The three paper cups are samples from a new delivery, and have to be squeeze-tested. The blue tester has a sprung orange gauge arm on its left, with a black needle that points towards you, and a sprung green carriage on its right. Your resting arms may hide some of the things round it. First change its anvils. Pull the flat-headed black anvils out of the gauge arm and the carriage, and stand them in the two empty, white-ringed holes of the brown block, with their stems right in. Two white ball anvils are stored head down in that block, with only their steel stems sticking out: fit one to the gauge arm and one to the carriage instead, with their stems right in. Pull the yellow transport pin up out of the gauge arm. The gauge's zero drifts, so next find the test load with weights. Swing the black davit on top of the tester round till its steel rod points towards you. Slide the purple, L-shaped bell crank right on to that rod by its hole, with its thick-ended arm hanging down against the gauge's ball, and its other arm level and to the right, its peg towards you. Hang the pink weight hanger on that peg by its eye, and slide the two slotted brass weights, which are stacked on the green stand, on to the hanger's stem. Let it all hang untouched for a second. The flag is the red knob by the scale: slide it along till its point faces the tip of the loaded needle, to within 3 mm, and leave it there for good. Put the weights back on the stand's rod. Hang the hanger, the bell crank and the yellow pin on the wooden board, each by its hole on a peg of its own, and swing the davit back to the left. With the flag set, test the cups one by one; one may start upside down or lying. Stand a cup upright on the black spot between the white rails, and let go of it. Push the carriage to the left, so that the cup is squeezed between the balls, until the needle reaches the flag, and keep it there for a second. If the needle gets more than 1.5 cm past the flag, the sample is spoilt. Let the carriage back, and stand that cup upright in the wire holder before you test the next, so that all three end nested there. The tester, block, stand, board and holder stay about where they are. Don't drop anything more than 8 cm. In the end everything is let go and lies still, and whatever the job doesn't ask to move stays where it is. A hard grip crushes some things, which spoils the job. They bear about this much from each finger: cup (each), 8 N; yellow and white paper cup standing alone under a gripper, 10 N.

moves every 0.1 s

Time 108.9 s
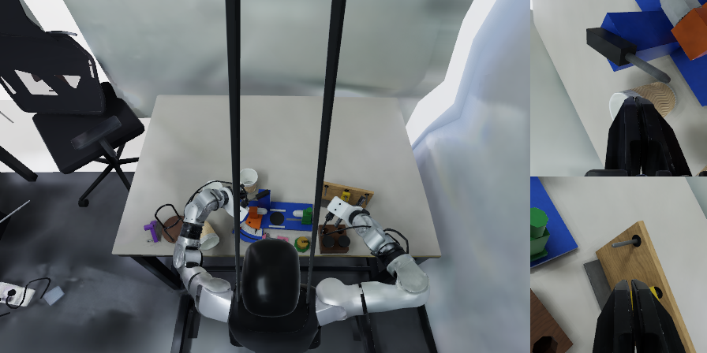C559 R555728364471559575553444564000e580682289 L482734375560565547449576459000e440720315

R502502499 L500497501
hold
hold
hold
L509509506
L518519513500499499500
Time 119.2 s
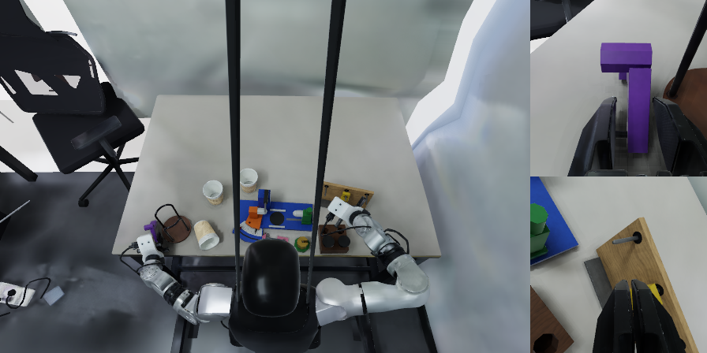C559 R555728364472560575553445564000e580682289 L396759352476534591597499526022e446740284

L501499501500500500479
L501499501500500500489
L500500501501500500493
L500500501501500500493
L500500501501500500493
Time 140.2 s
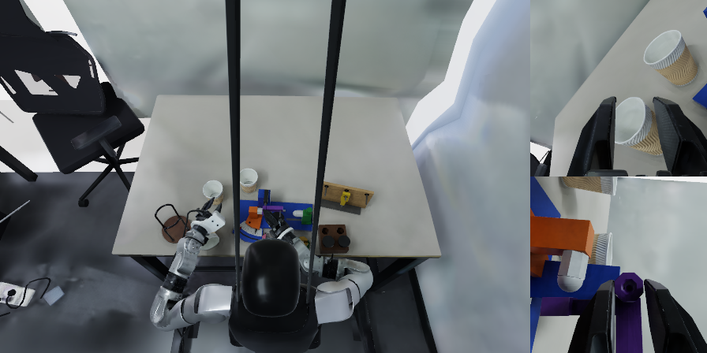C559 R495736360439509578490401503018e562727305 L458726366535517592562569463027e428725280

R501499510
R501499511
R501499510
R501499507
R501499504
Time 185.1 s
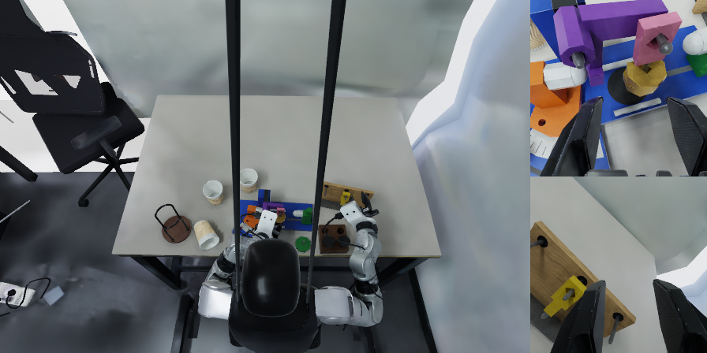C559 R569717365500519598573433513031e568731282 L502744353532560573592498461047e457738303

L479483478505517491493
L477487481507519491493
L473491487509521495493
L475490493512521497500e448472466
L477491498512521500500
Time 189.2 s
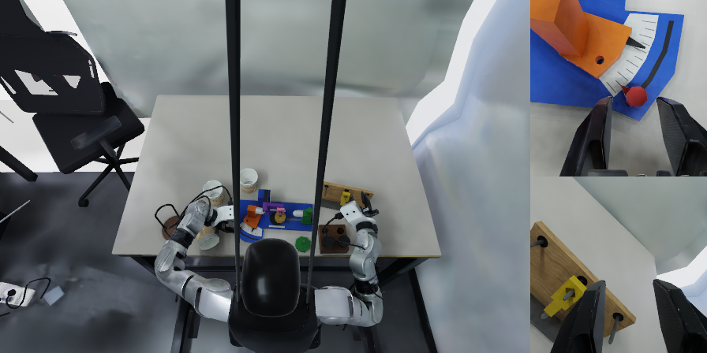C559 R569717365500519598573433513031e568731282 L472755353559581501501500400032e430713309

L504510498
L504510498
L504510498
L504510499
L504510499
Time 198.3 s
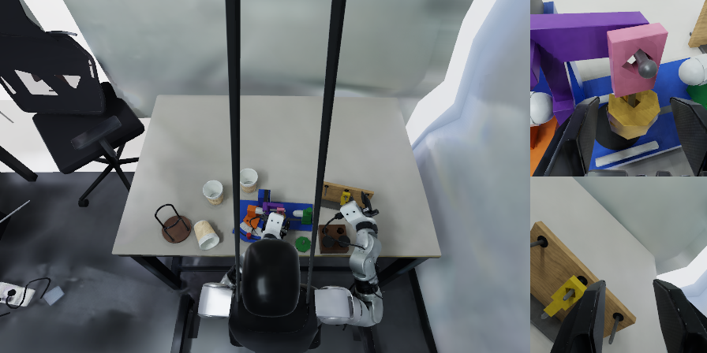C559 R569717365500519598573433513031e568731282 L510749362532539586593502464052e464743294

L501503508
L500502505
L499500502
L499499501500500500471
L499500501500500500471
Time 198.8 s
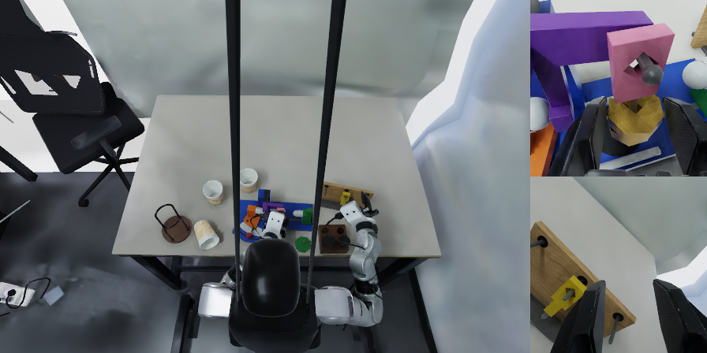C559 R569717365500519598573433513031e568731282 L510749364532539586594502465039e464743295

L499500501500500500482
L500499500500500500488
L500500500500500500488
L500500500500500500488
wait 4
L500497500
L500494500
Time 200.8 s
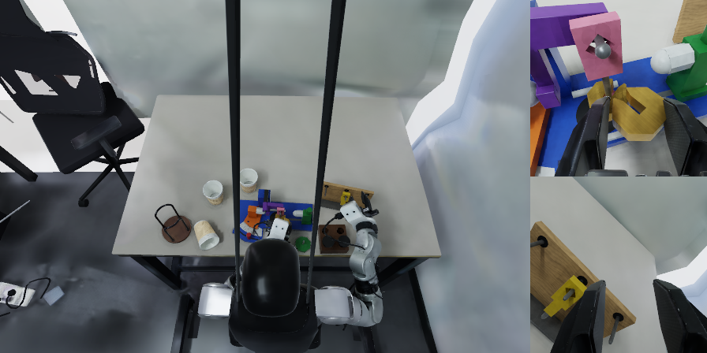C559 R569717365500519598573433513031e568731282 L514747356535539585592503461036e465743292

L519490484500520499490
L521491482500521498490
L520495482500521498490
L521496482500521498490
L521499482500521499490
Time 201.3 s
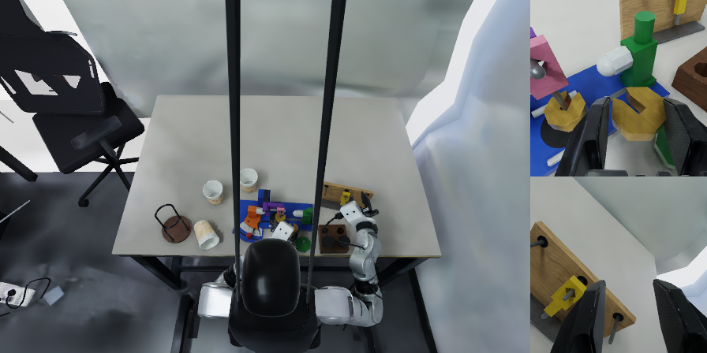C559 R569717365500519598573433513031e568731282 L522745350559539571576503435036e460742296

L521500482500521498490
L519503484499520498490
L515506487499516498490
L512506490499513498490
L508503494500508499490
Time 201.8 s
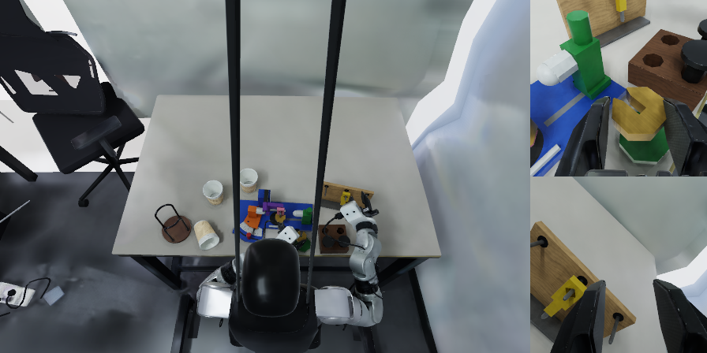C559 R569717365500519598573433513031e568731282 L529747343576538553557502418036e456740299

L505503497500505499490
L504504498500504499490
L504507498500504499490
L503507499500504499490
L503506500501503499490
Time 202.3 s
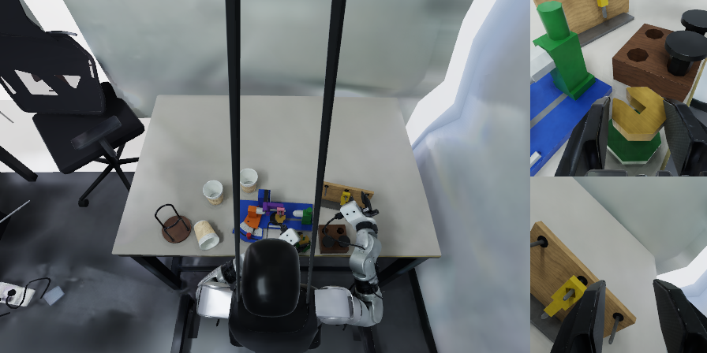C559 R569717365500519598573433513031e568731282 L531750341580538546550500413036e455740300

L502504500
L501501501
L500500502
L499500502
L499500503
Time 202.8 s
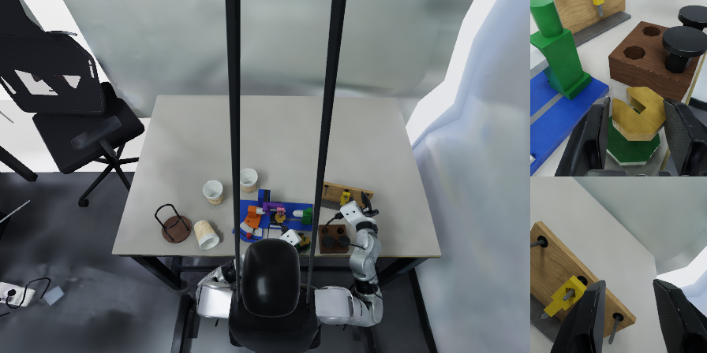C559 R569717365500519598573433513031e568731282 L531750341581538546549501413036e455740300

L499499502
L499500502
hold
hold
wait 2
L501502500
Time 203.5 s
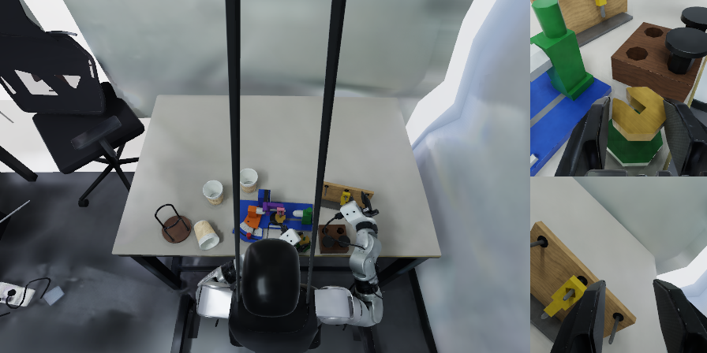C559 R569717365500519598573433513031e568731282 L531750341580537546550501413036e455740299

L502505501
L501506501
L501506499
L501507499
L501508499
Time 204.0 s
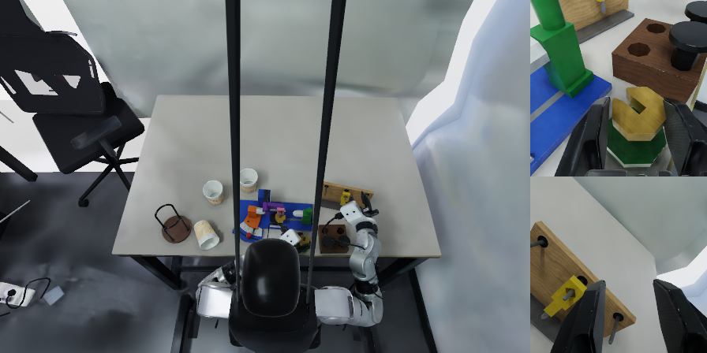C559 R569717365500519598573433513031e568731282 L531753342580537547550500413036e455740299

L500510499
L500509499
L500509499
L500508499
L500508499
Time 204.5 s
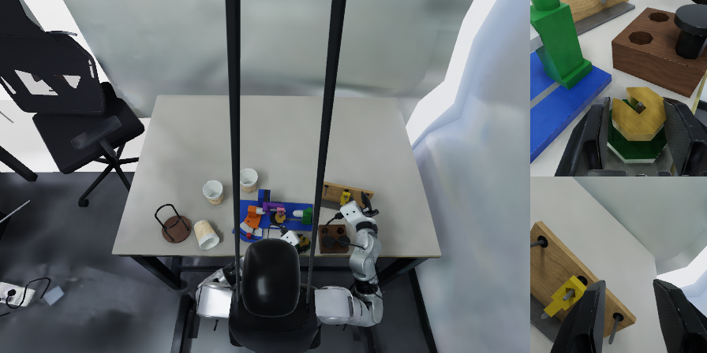C559 R569717365500519598573433513031e568731282 L531756342580537547550500413036e455740298

L501509499
L501510499
L501508498
L501504498
L501502498
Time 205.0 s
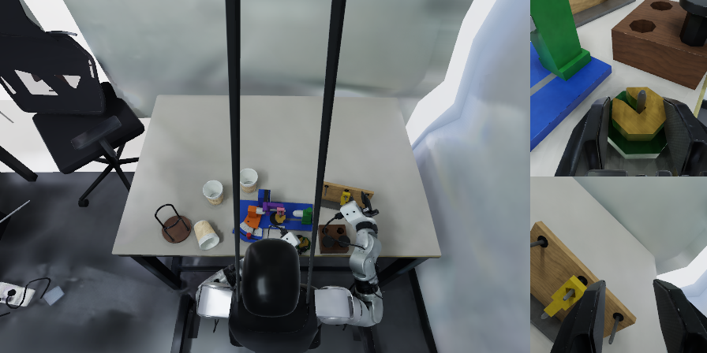C559 R569717365500519598573433513031e568731282 L531759342580537547550501413036e455740297

hold
hold
hold
hold
hold
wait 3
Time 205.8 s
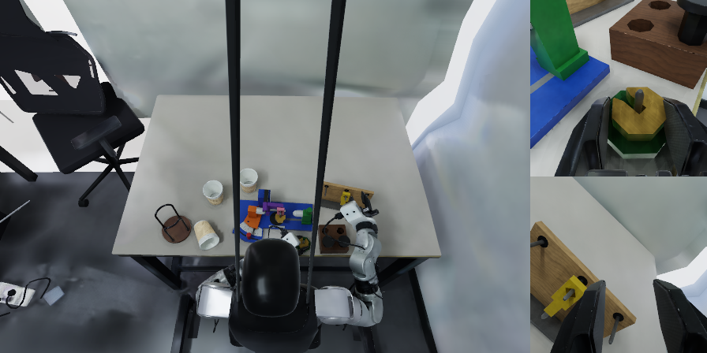C559 R569717365500519598573433513031e567731282 L531759342581537546550501413036e455740297

R504512490497501504507 L500500500500500501514
R508523481494503508507 L500500500500500500512
R510527475492504511500 L500500500500500501509
R500516471492501511505 L494497497
R490511466490497512500 L488494494
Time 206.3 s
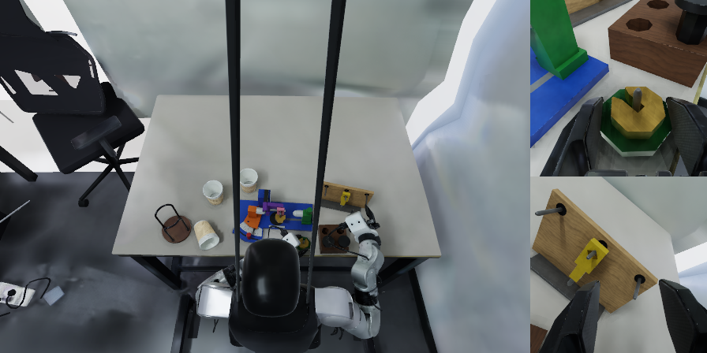C559 R570726356500530595581444517040e565733274 L530759341580538546549501413047e454740297

R487506470492496510500 L488493493
R478506476493494508500 L488493494
R471509479494492505500 L488493494
R464512478494491504500 L486493493
R472510485495493503500 L490495495
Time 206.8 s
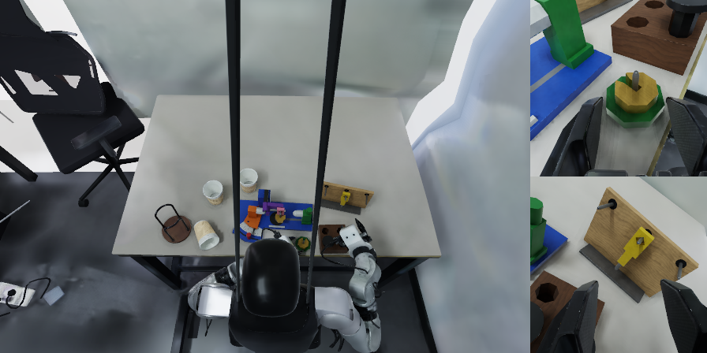C559 R561730345490539592583453529041e565730266 L525756338580538546549502413047e448739294

R468509490497494503507e541445482 L483492500500498499500
R460512492497495505507 L474489505500497498500
R457518490497496508500 L467485507500497498500
R469513492497497506500 L477487506
R471516493497499506500 L477486506501498497500
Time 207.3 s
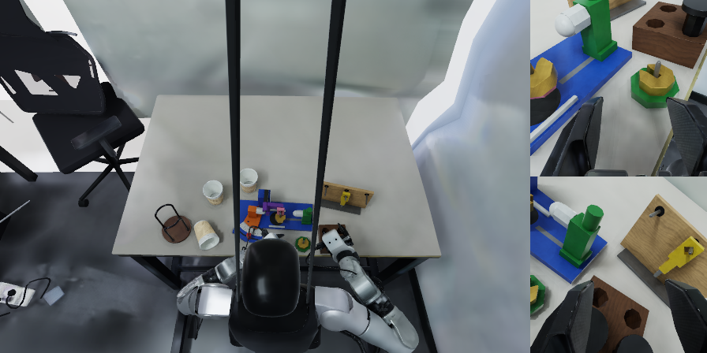C559 R548735343483542589582456537047e578711266 L515752340580536549552502414047e441736291

R468519495496501505500 L473486506501496497500
R462524494495501505500 L466484508502495497500
R473524491493501504500 L476486507502496497500
R474527491490503505506 L475485508502495497500
R471526496490505505506 L472484508503494497500
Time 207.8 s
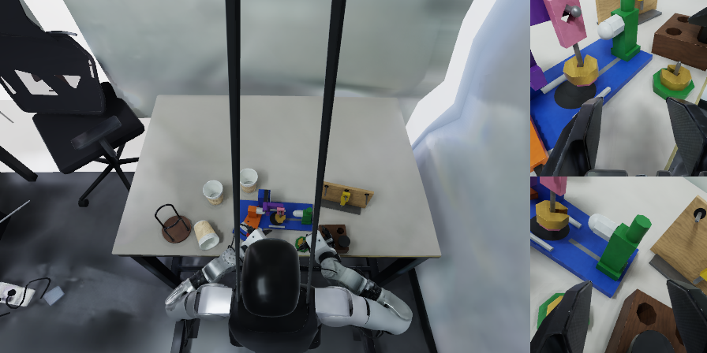C559 R534741344481543588586464536051e578716278 L504747342578532554557501418047e434732287

R464527499490506505500 L465483509503493497500
R478526495490504501500 L475486508503495497500
R481521498491506502500 L473484508503494496500
R480516504491509504500 L468483509503493496500
R473513507491509507500e465523522 L463483510504492496500
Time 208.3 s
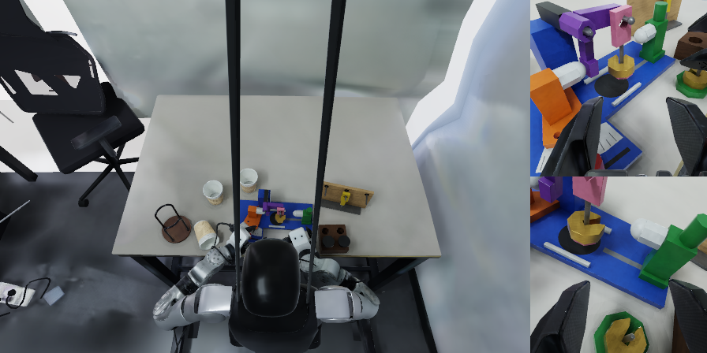C559 R522747347486550586593476529053e564732289 L492741345574527561564500423047e429726280

R479512507490510506500e468516520 L462480511505492496500
R482509507490511506500 L459481512504491496500
R481505507491511507500 L459481511504492497500
R485502509492512506500 L459480512504492497500
R487499510493512506500 L459481511503493498500
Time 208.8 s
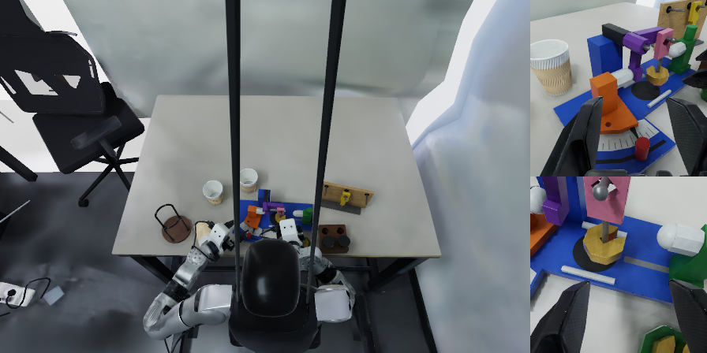C559 R514749351495558581598488514053e551737296 L477734348569520570571500430047e426721275

R487498510494511507500 L461482511503493498500
R491499506496507505500e474505502 L471487509502495499500
R492498505497506504500e474504500 L475489508502496499500
R494497505497506502500 L477491506
R495497506497506501500 L477492506
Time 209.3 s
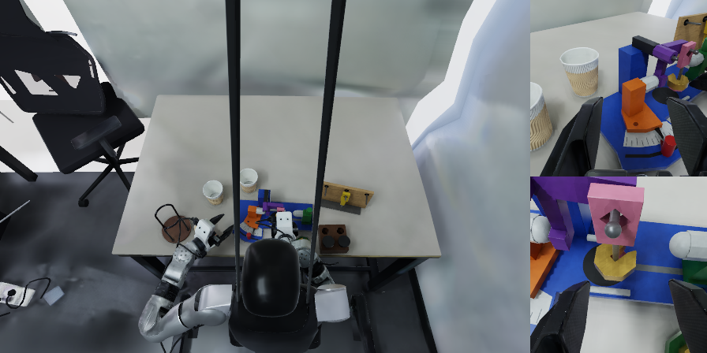C559 R511748354500563578600497502053e540739299 L467730351567517573574499433047e425718273

R494497505498504502500 L480492505
R494498503499503502500 L482493505
R496497503500503501500 L484494504501497500500
R493496502499502502500e480500497 L485494504501497500500
R493496503 L485494504
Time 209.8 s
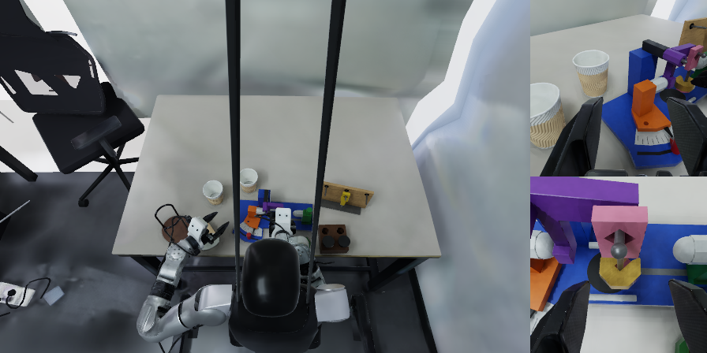C559 R510747356503565576600500496053e533739299 L462728352566516573574499433047e424717273

R495497503499501501500 L485494504
R495498502 L486495504
R493497500 L489496503
R494498500 L492498503
R493497499 L493498502
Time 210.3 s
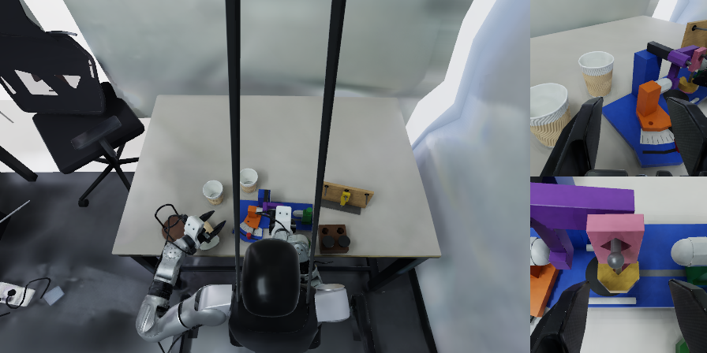C559 R510747357505566575600500493053e531739299 L460727353566515574575499433047e424716273

R493498499 L494498502
R493497499 L494498502
R494498499 L495498502
R496499499 L496499501
R497500499 L498499501
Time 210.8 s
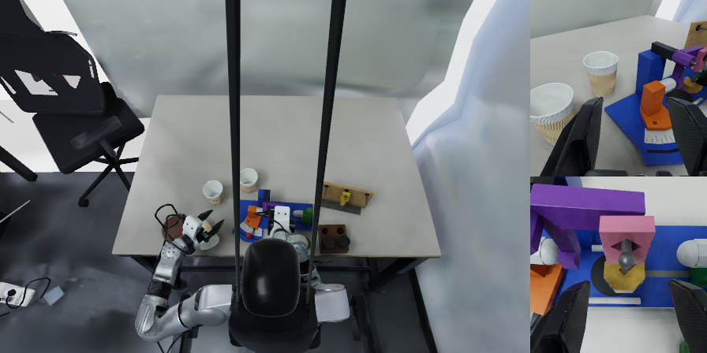C559 R509747357503565576600501495053e530739299 L459726353565516575576500434047e423715273

hold
hold
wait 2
R500506506501503500500
R499510510501504501500
R499513511502504500500
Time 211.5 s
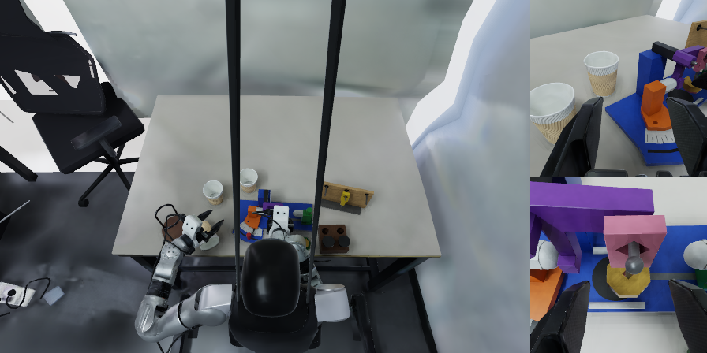C559 R508749358505565576600501493053e531739299 L459726353565516575576500435047e423715273

R500509508
R501507507
R502506507e496500498
R502506508e495500498
R503505507
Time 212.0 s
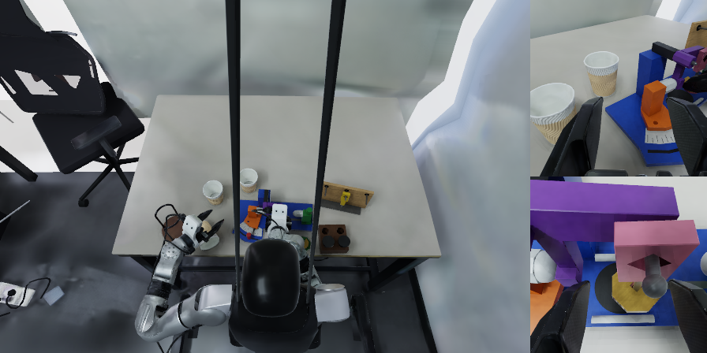C559 R507751362505564577600501492053e530739299 L459726353565516575576500435047e423715273

R505507506
R503506506
R504503504
R503499502
R502498501500501501470
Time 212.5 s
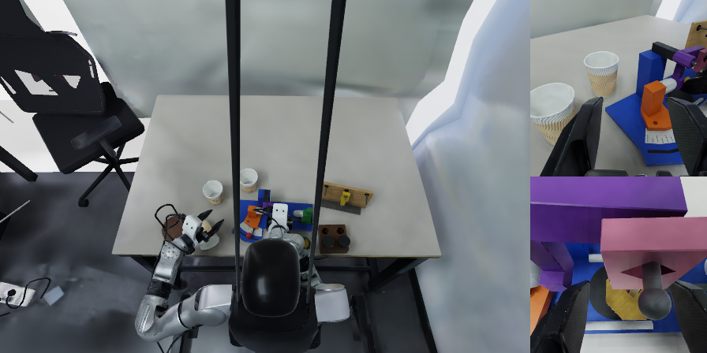C559 R508753363506564576600501492047e531739299 L459726353565516575576500435047e423715273

R502498501500501501470
R501498501501501501482
R500498501501500500488
R500498501501500500488
R500498500500500500488
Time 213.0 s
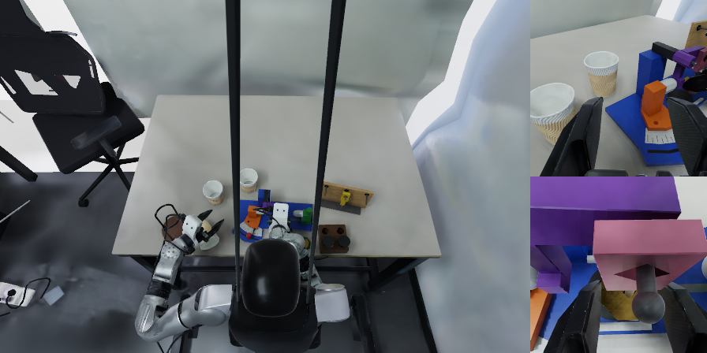C559 R508753363506564576600501491036e531739299 L459726353565516575576500435047e423715273

hold
hold
hold
hold
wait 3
R500497500
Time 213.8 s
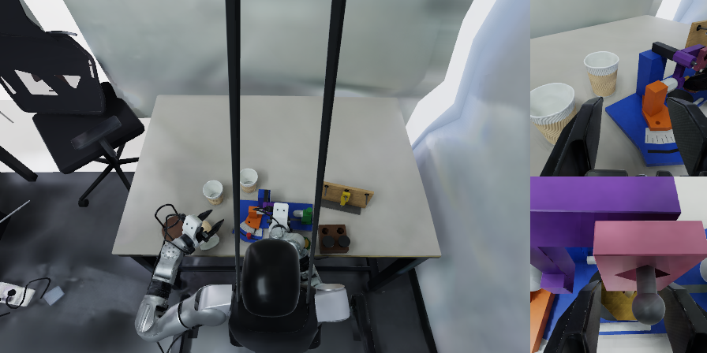C559 R508753363506564576600501491036e531738300 L459726353565516575576500435047e423715273

R500495500
R500495500500493500490
R500498500500486499490
R500500499500481499490
R498501498499480500490
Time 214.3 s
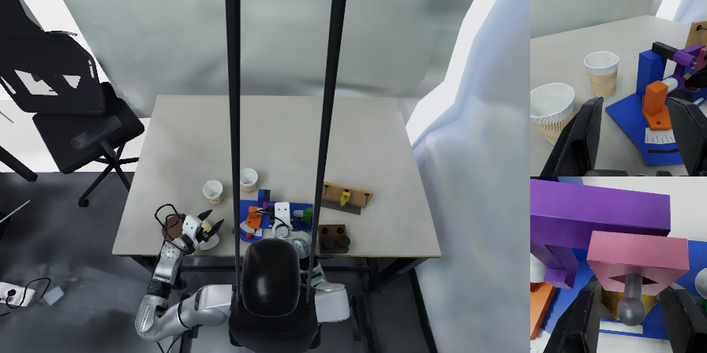C559 R509751363495564577600499507036e535738301 L459726353565516575576500435047e423715273

R498500498499480501490
R498500499499480501490
R499500499499480501490
R499501499499480501490
R499501499499480500490
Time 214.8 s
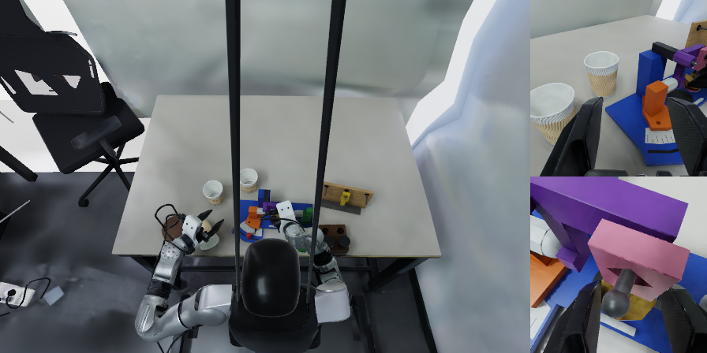C559 R508751362472565571593500537036e546735305 L459726353565516575576500435047e423715273

R499501498499480500490
R499500499500488501490
R501500501500496501490
R499498495
R500499488
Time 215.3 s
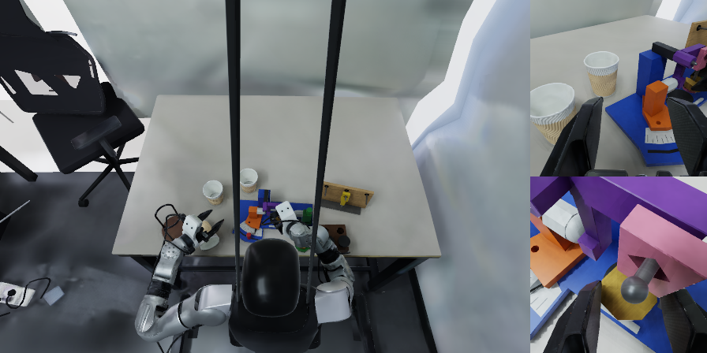C559 R506752360461565565586500551036e552733306 L459726353565516575576500435047e423715273

R500500483e504505490
R499500482e505504490
R500500488
R501500494
R512498489502504506490
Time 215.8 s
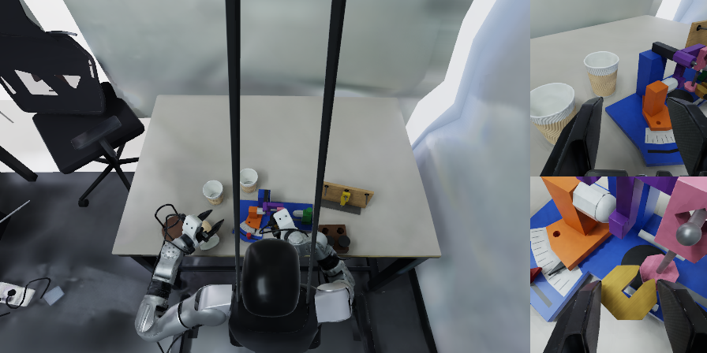C559 R505751354461564566586501550036e553734301 L459726353565516575576500435047e423715273

R523498479504508510490
R525495481505508510490
R524487495507509511490
R527485502506510512490
R537486509503510507490
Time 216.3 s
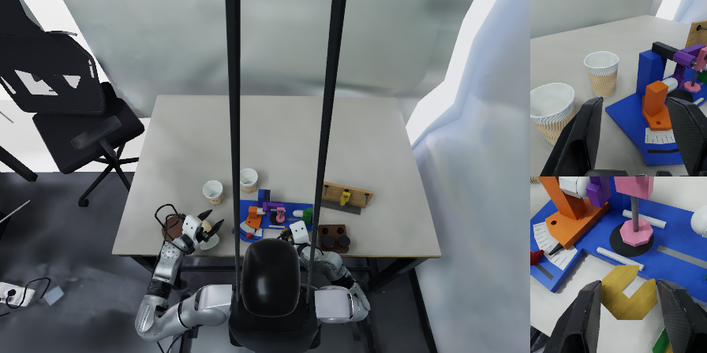C559 R515750347460556572590512541036e561735287 L459726353565516575576500435047e423715273

R540483516502507501490
R539485517500505498490
R533495502497507495490
R527501490496509493490
R521503484496508492490
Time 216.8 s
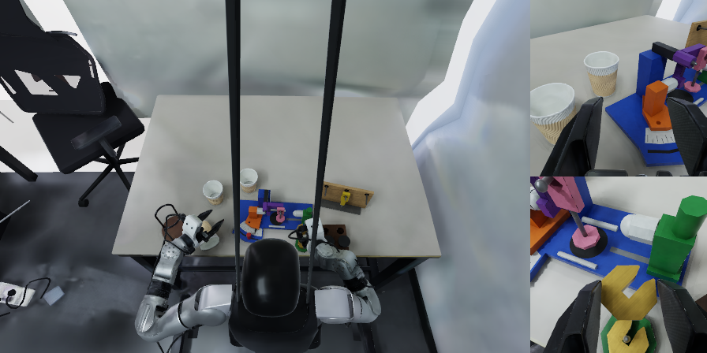C559 R526746347468558575594508534036e567731285 L459726353565516575576500435047e423715273

R516502488497506493490
R510505491498505495490
R505508492499504497490
R503510493499504498490
R503508495499504497490
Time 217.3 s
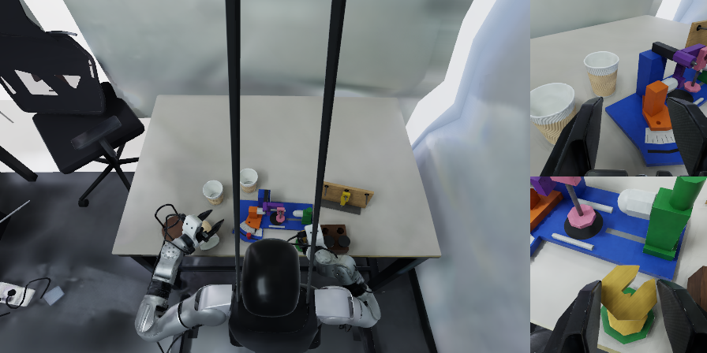C559 R527748343473561574595505530036e566732282 L459726353565516575576500435047e423715273

R503507496499504497490
R502508495499503497490
R502509494499503498490
R504507496499503498490
R505504498500503498490e504497496
